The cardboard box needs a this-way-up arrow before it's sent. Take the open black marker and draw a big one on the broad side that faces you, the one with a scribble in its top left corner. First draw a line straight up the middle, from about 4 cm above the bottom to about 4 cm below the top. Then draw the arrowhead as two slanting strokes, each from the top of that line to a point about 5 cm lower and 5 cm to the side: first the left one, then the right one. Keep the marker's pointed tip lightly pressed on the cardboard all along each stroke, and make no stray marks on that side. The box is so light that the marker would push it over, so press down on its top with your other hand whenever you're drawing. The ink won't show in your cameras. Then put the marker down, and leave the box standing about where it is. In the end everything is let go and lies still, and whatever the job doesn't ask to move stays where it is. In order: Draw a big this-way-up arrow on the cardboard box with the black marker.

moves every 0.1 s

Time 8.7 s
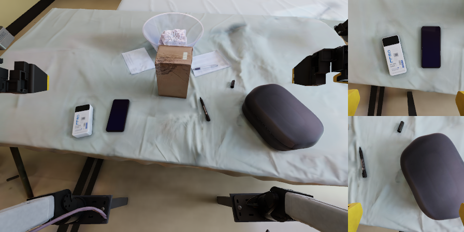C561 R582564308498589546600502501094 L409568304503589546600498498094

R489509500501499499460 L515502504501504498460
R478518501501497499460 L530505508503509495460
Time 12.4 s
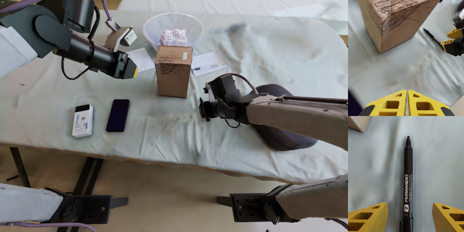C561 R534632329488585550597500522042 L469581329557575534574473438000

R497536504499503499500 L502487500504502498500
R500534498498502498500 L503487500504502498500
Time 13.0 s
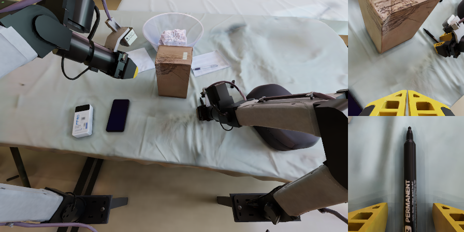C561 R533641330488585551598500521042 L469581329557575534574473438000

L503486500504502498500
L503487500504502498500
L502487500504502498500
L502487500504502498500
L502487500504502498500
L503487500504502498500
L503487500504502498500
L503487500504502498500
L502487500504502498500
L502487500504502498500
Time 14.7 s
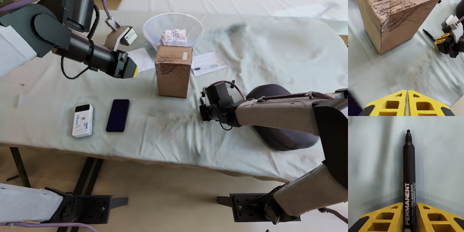C561 R533641331489585552598500520012 L470580329557574534573473437000

R499500498499500500489 L502489500503501498500
R499500499499500500489 L502489499503501498500
L502490500503501498500
L502490500503501498500
R496486492500499503490 L501490500503501498500
R492471486500499505490 L501490500503501499500
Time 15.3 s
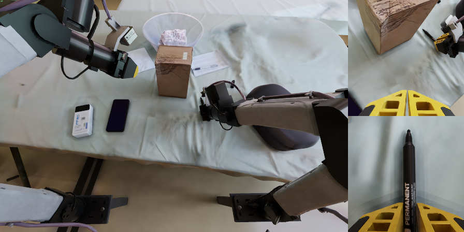C561 R533641331490585552598500519012 L470580329557574534573473437000

R482455477502500517490 L502490499503501499500
R471442474507502529490 L502490500503501499500
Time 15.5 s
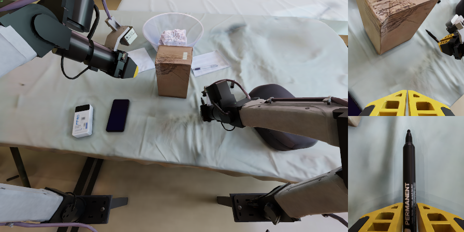C561 R532634327486584552598505518012 L470580329557574534573473437000

R458445468506503538490 L501490500503501499500
R448456462501502541490 L501490500503501499500
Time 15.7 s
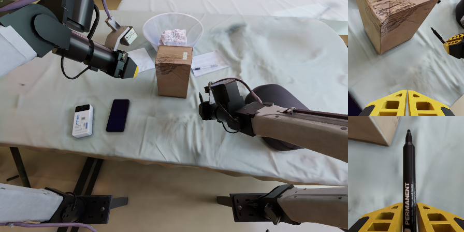C561 R526624324472577558596522517012 L470580329557574534573473437000

R440472459495500542490 L501490500503501499500
R437479458492499542490 L501490500503501499500
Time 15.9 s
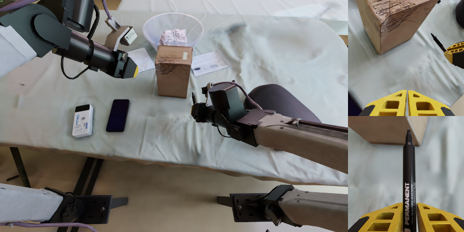C561 R516619319457569559590541517012 L470580329558574534573473437000

R436500464487497540490 L501490500503501498500
R437519469483496538490 L501490500503500499500
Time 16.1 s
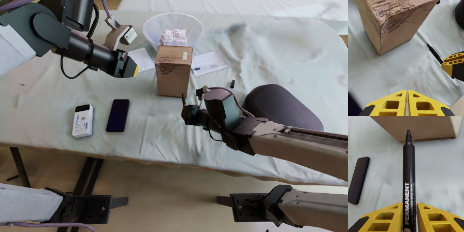C561 R505616317442557558578561518012 L470580329558574535573473437000

R461537486482496528490 L501492499
R487549496482497518490 L500492500
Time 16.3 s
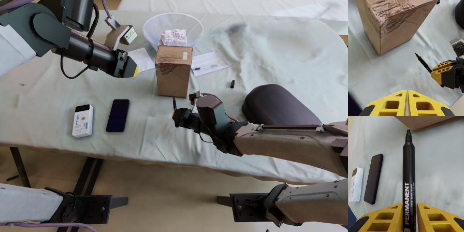C561 R498623316434553553568572513012 L470580329558574535573473437000

R498531503489497511490 L500492500
R499513507495497508490 L500492500
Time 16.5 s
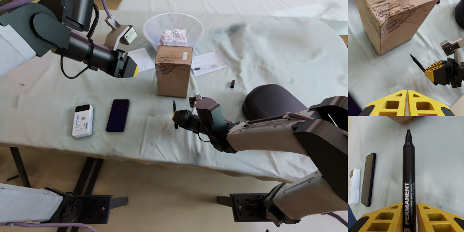C561 R498628318432553551565575509012 L470580329558574535573473437000

R496498500499496505490 L500492500
R495489497502496504490 L500492500
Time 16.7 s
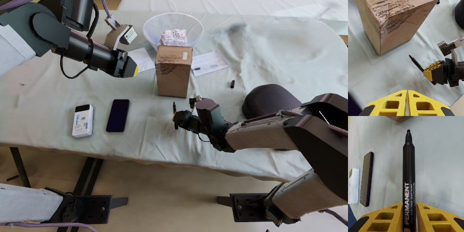C561 R499631318431553550564576507012 L470579329558574535573473437000

R495486498503496504490 L500493500
R496486498503496503490 L500495500
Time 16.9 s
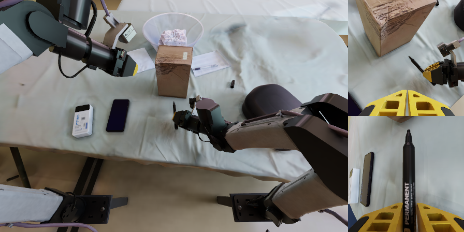C561 R498631318431553550564577507012 L470578329558573536572473436000

R496487498502496503490 L500498500
R496487498502497503490
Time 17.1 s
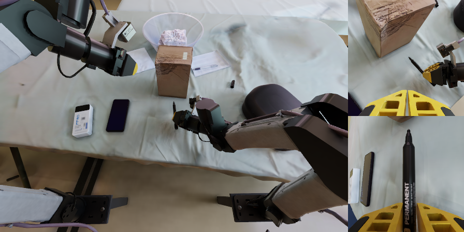C561 R498630318431553550564577507012 L470578329558573536572474436000

R496487498502497503490
R496487498503497503490
R497487499503497503490
R497487499502497503490
R497487499502497503490
R496487498503497503490
R496487498503497503490
R497487499502497503490
R497487499502497503490
R497487499503497503490
R496487500503497503490 L510503511500499499500
R497488502502497503490 L520505522
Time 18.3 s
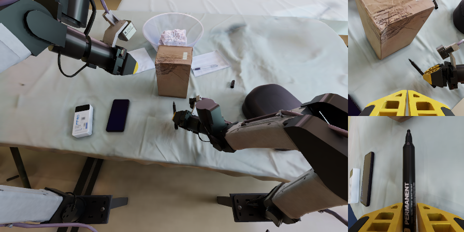C561 R498631318431553549564577507012 L471576330559571538572475435000

R496489505502497503490 L532508535499498497500
R496490508503497503490 L538518545496497496500
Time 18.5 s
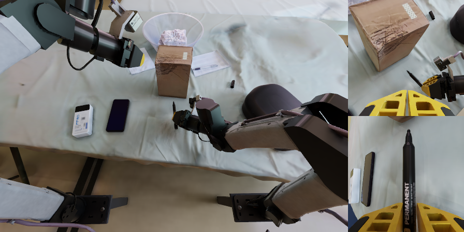C561 R498630319431552550563577508012 L477574336561568540571475434000

R496492510502497503490 L540525549494495496500
R497495511502497502490 L541525550494495495500
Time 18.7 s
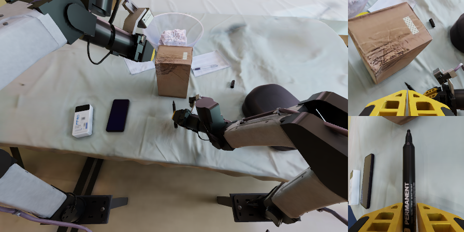C561 R498631320431553550563577507012 L484576344563566540571472435000

R497493511503496503490 L541524549495495494500
R497493511503496503490 L541525548495495494500
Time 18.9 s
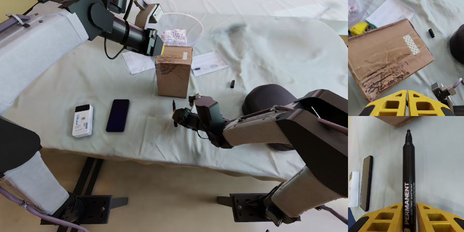C561 R498632322431553549563577506012 L491577352565563542571470436000

R497493511503496502490 L533533539494496496500
R496492511503496502490 L526539532494497498500
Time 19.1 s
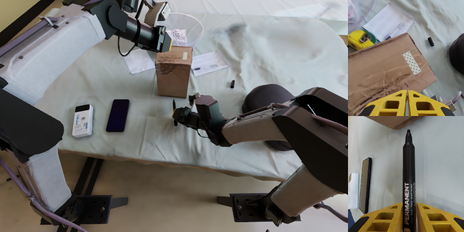C561 R498632323431552549563578506012 L497580358566562542571467437000

R496492511504496502490 L514545519493497501500
R496494510503496502490 L508546510493498503500
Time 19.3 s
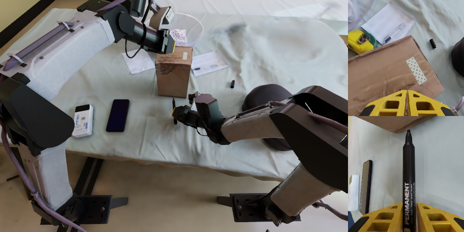C561 R498633325431552550563578506012 L499583361567561542571466438000

R497494509503496502490 L503536503495499502500
R497492508504496502490 L500532499496499502500
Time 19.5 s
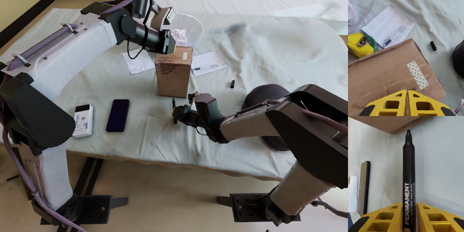C561 R498634326431553549563578505012 L499585362567561543571466438000

R497490507504496502490 L497528498495499502500
R497490505504495502490 L495515500495500502500
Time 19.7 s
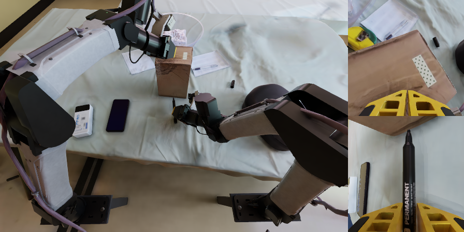C561 R498634327431552549563578505012 L499588361566562542571465439000

R497489504504496502490 L496506501497500501500
R497490503504496501490 L497505501
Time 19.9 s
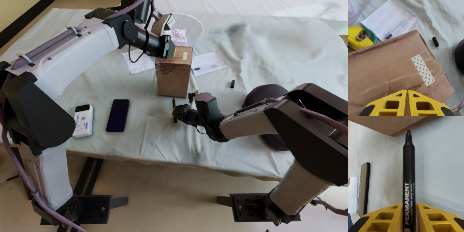C561 R498634327430552549563578506012 L499588361566562542571465439000

R497490503504496501490 L498508501
R497490503504496502490 L498509501
R497490502503496502490 L498509501
R497491502503496501490 L498509501
R497490502503496502490 L498509501
R497490502503496502490 L498509501
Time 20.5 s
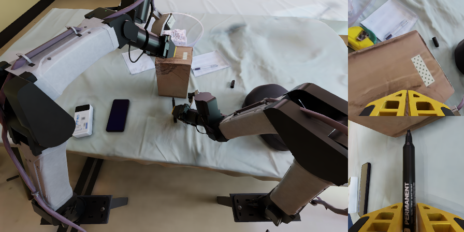C561 R498633327430552549562578506012 L499588361566562542571465439000

R498490502503496501490 L499509501
R498490502503496501490 L500509500
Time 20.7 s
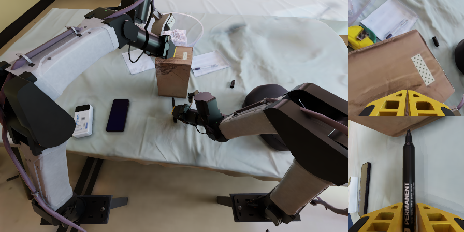C561 R498634327430552549563578506012 L499588361566563541571465439000

R498490502504496501490 L500508501
R498490502504496502490 L500508501
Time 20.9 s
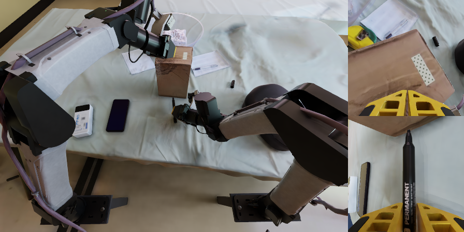C561 R498634327430552549563578506012 L499588361566563541571465439000

R498490502504497502490 L500508501
R498490502503497502490 L500507501
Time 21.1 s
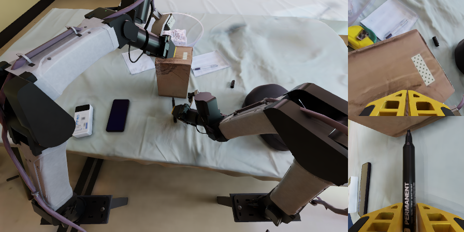C561 R497633327430552549562578507012 L499588361566563541571465439000

R498491502503497501490 L500507501
R498491502503497501490 L500507501
R498491502503497501490 L500507501
R498491502503497501490 L500508501
R498491502503497501490 L500508501
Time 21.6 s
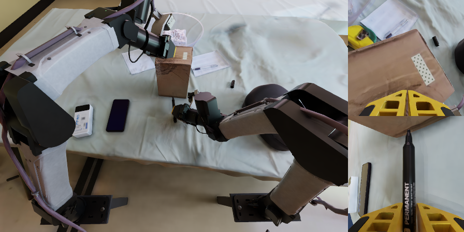C561 R497633327430552549562578507012 L499588361566563541571465439000

R498491501503497502490 L500508501
R499492501502497501490 L500508501
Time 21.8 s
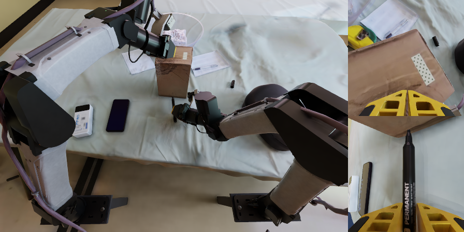C561 R497633327429551549562578508012 L499588361566563541571465439000

R499493501 L500508501
R499493501 L500508501
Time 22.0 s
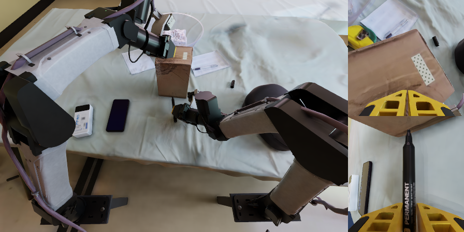C561 R497633327429551548562578509012 L499588361566563541571465439000

R499493501 L500508501
R499493501 L500507501
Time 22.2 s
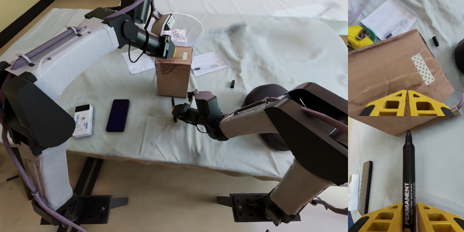C561 R497633327429551548562578509012 L499588361566563541571465439000

R499493501 L500508501
R499494501 L500507501
R499494501 L500507501
R499494501 L500508501
R499493501 L500507501
R500492505 L498523500494500503500
R501490509502499502490 L496539499490499506500
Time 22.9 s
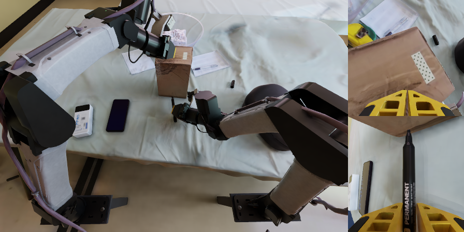C561 R497632328429551548562578509012 L499589360565564540572464440000

R503492514503500502490 L495547499489499507500
R504496515502501501490 L495548500489499508500
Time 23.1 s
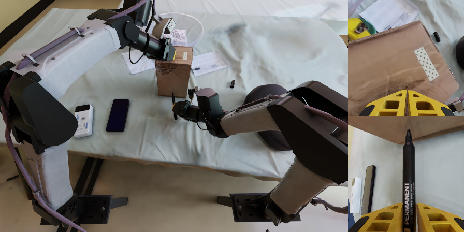C561 R498630331428549549561579510012 L499591360565566538572463441000

R502486515505502502490 L494547500490498508500
R501474515508503503490 L495546500491498507500
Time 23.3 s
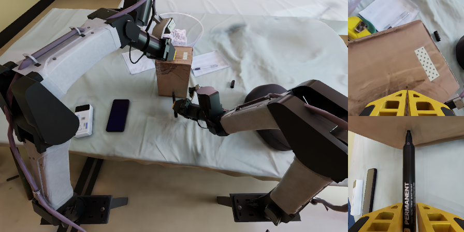C561 R498630332428549550561579511012 L499591360565566538572463441000

R501470513508502503490 L495546499491498507500
R501466512507502502490 L495546499491499507500
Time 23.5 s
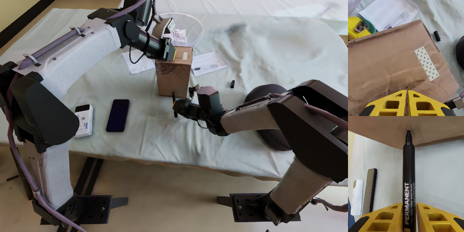C561 R498630332428549549561579510012 L499591360565566538572463441000

R501459512507502503490 L494546499491499507500
R501454512508502503490 L495546499491499507500
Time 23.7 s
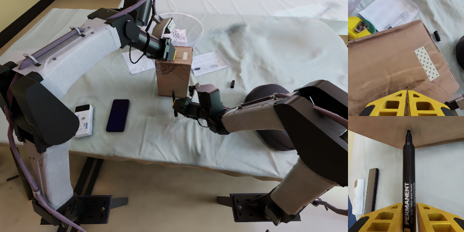C561 R498627332428549549561579510012 L499591360565566538572463441000

R502452512508502503490 L495546499491499507500
R502453511508503503490 L494546499491498507500
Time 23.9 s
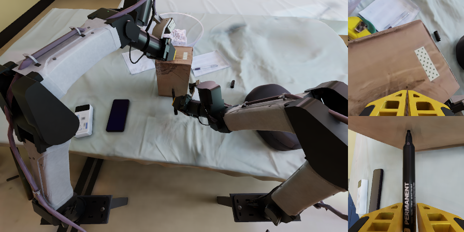C561 R498623332428549549561579510012 L499591360565566538572463441000

R503454511508503503490 L494546499491498507500
R503455511508503503490 L494546499491498507500
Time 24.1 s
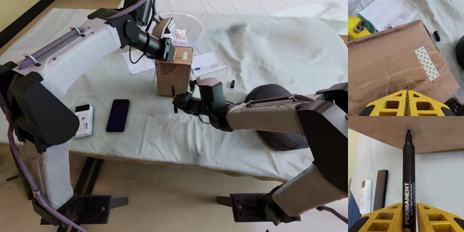C561 R498621332428549549561579511012 L499591360565566538572463441000

R503455510508503503490 L495546499491499507500
R504456510507503502490 L495546499491499507500
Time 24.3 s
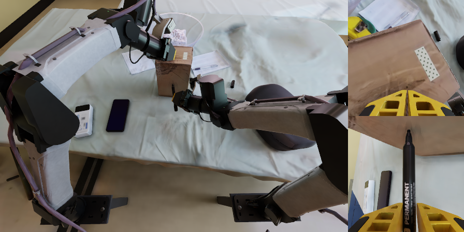C561 R498616332428549549561579511012 L499591360565566538572463441000

R504455510507503502490 L495545499491499507500
R504456510507503502490 L495545499491499506500
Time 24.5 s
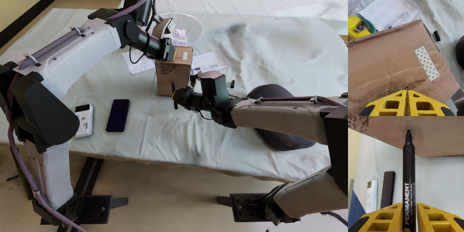C561 R498613332428549549561579511012 L499591360565566538572463441000

R504456509508503503490 L495544499491499506500
R504456509508503503490 L495544499491499507500
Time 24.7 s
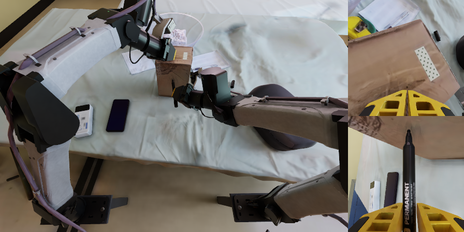C561 R498609332428548549561579511012 L499591360565566538572463441000

R505456509507503502490 L495544499491499507500
R505456508507503502490 L495544500492499506500
